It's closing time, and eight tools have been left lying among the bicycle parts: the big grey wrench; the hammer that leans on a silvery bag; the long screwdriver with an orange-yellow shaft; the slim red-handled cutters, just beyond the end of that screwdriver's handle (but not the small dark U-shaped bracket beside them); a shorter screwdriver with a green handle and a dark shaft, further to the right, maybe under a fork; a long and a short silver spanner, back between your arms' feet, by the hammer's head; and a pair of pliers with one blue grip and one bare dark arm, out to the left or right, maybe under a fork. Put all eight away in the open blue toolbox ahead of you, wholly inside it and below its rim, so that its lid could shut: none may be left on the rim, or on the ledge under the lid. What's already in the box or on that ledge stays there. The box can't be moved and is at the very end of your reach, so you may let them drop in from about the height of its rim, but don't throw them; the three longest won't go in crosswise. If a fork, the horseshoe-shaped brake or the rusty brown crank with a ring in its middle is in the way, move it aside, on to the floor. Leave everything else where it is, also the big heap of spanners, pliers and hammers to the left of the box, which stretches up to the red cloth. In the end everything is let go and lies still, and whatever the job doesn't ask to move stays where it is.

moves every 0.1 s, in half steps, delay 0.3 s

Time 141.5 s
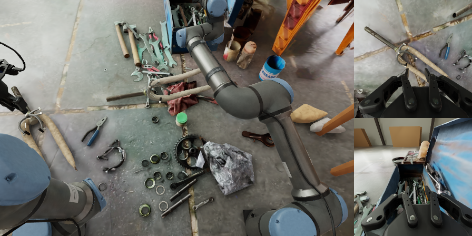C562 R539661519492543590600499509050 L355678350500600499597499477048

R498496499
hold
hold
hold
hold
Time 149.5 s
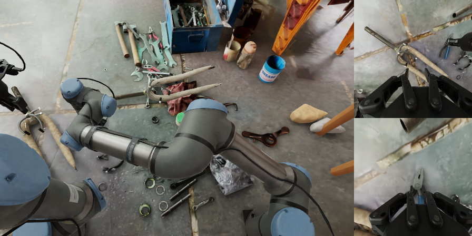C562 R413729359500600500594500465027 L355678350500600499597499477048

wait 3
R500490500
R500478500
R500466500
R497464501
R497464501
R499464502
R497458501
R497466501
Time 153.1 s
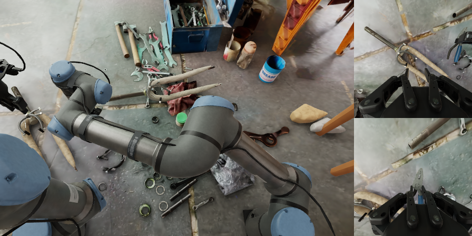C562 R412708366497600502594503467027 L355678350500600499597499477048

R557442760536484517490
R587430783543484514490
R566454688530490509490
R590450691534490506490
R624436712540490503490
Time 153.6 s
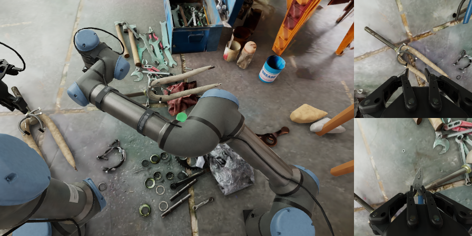C562 R421696417482595525596523482027 L355678350500600499597499477048

R613436691536492503490
R639438683537496497490
R668426689542496493490
R654432669539498493490
R672434652537500490490
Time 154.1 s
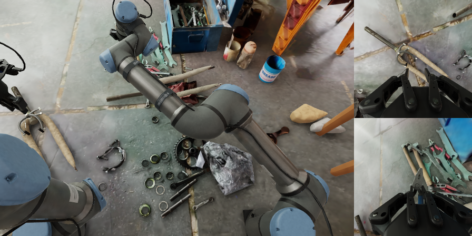C562 R442683456476585547596529495027 L355678350500600499597499477048

R696426643539502486490
R681424630536502487490
R681440603531506484490
R694426593533506480490
R677432583528508484490
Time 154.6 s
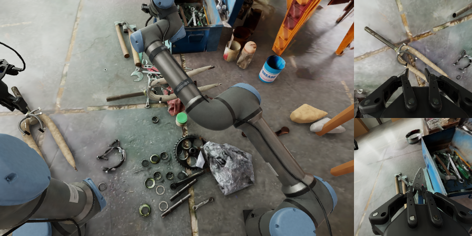C562 R487665497483566573598521504027 L355678350500600499597499477048

R663442560524508484490
R655444546524508484490
R697432553530510478490
R652448532522508483490
R593466517511506490490
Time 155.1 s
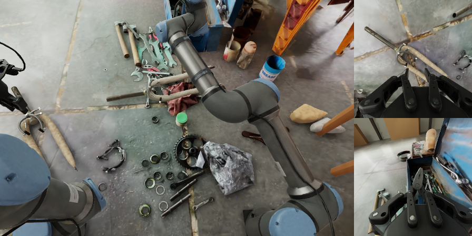C562 R523651512494551586600507502027 L355678350500600499597499477048

R544484506505504496490
R512492500
hold
hold
hold
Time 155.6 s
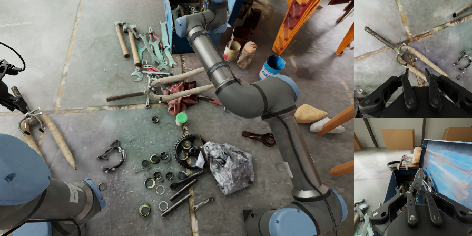C562 R544645516502543590600500498027 L355678350500600499597499477048

R496570514
R492704535
R495768539
R501688522
R504562505
R502508501
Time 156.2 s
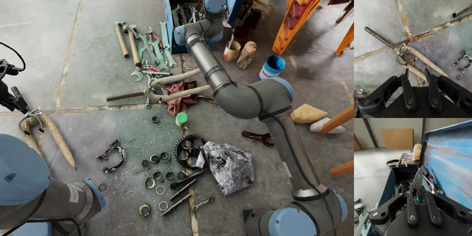C562 R543672521502542591600500498027 L355678350500600499597499477048

hold
R502506501
R503510499
R503506499
hold
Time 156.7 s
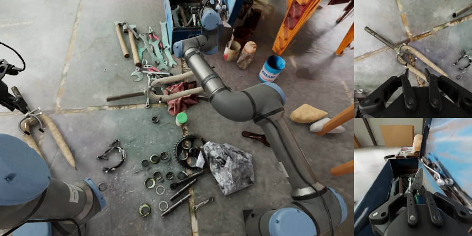C562 R543678522502542591600500498027 L355678350500600499597499477048

R500494500
R500496500
hold
hold
R500498500500500500525
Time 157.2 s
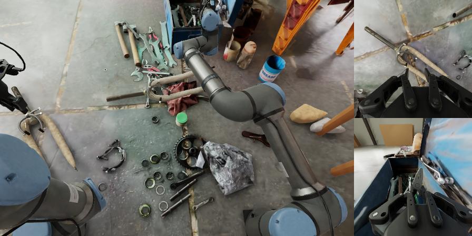C562 R543679521502542591600500498027 L355678350500600499597499477048

R500496500500500500525
R500496500500500500525
R500498500500500500517
R500490500500500500506
R501478498
R499470497
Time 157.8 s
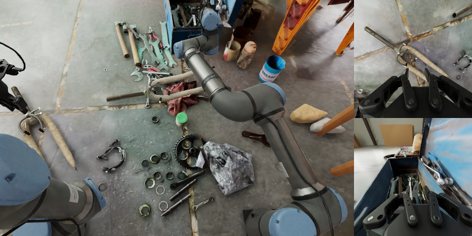C562 R543679521502542591600500498052 L355678350500600499597499477048

R499470497
R499472497
R499468497
R500466496
R500470496
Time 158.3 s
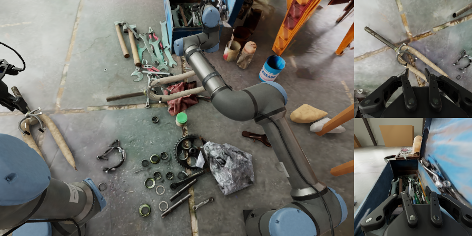C562 R543673521502542591600500498052 L355678350500600499597499477048

R499470497
R498482499
R498492499
hold
hold
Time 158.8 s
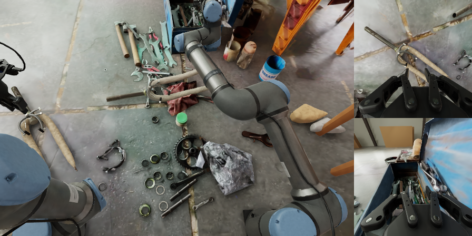C562 R544666521502542591600500498052 L355678350500600499597499477048

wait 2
R497502498498498499500
R493506493494496494500
R489510484490492489500
R484512472484488483500
R482518461480484479500
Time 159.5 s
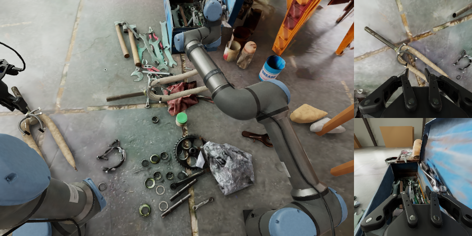C562 R543666520501543590600499499052 L355678350500600499597499477048

R480520445476480474500
R482528430473478472500
R483530412469474470500
R488536397468470469500
R495540378466468467500
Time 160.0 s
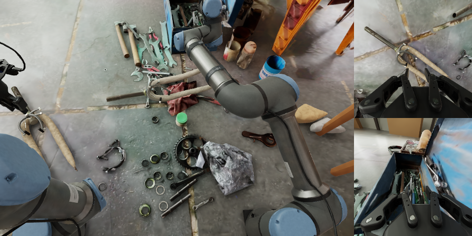C562 R539671510499557582598483513052 L355678350500600499597499477048

R502544358463466468500
R511546340462464467500
R519550327460462469500
R528550316462460470500
R535552305462460474500
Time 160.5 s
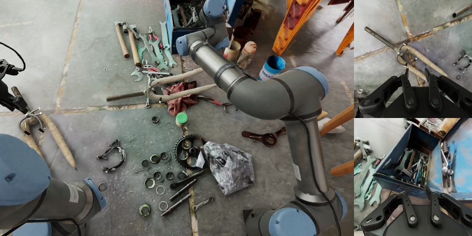C562 R539680482498578563584467543052 L355678350500600499597499477048

R542552301462462477500
R547550301466464479500
R551550309467466482500
R552548319470468484500
R551542336471472487500
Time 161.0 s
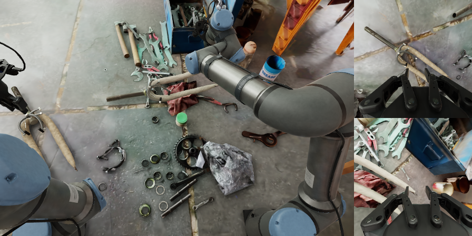C562 R547692438500593537559470575052 L355678350500600499597499477048

R544536356476476490500
R538530380479480492500
R529524410485486493500
R519514446490490496500
R507506476
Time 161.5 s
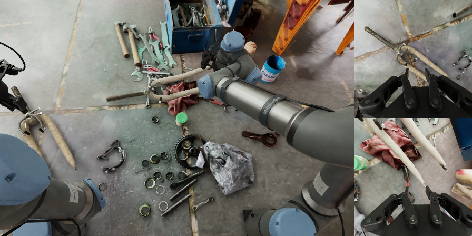C562 R558701402504598517539483591052 L355678350500600499597499477048

R501502494
hold
hold
hold
hold
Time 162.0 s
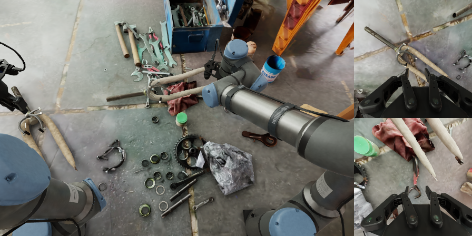C562 R560703395505599513534486593052 L355678350500600499597499477048

R502512501500502500484
R502524504500504500484
R504534505500504500485
R502530504
R502530504500502500500
R502532504
R504536505500504500500
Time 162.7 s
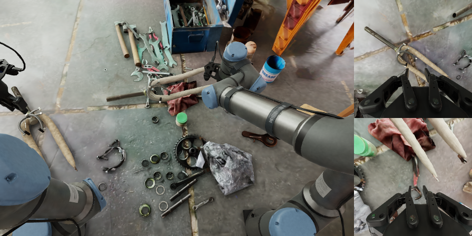C562 R560707396505599513536486592036 L355678350500600499597499477048

R502528504
R502528504
R502530504501502498500
R504534505
R502530504
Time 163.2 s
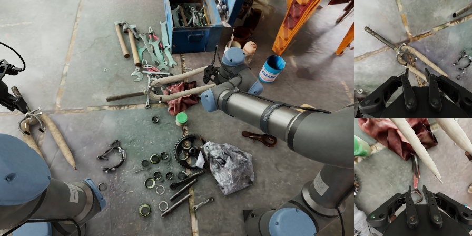C562 R561713397505599513538486591036 L355678350500600499597499477048

R501526503500502500500
R502524501
R502522504
R501522503
R501520503
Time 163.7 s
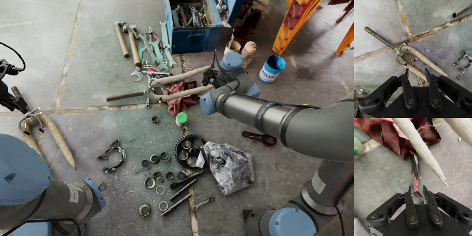C562 R561719398506599513540485591036 L355678350500600499597499477048

R501518503
R502514501
R502512501
R502512501
R502512501
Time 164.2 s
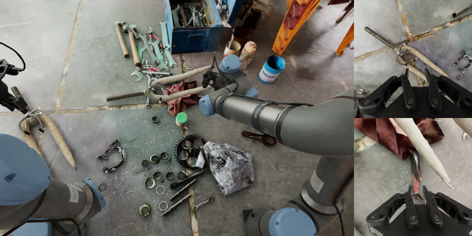C562 R562723398506599513540485591036 L355678350500600499597499477048

R502512501
R500510500
R500510500
R500510500
R500510500
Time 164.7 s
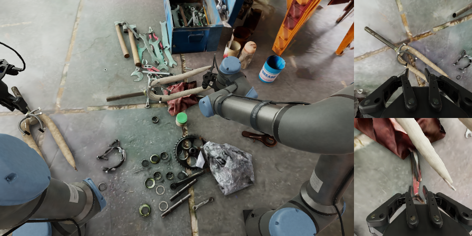C562 R562725398506599513540485591036 L355678350500600499597499477048

R500508500
R502508501
R502508501
R502508501
R499508502
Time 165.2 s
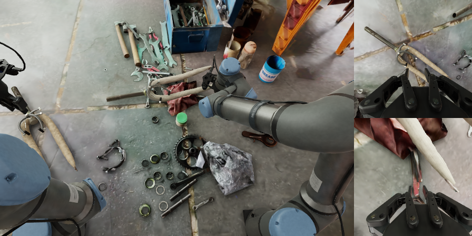C562 R562726398506599513540485591036 L355678350500600499597499477048

R500508500
R500508500
R499506502
R499508502
R500506500
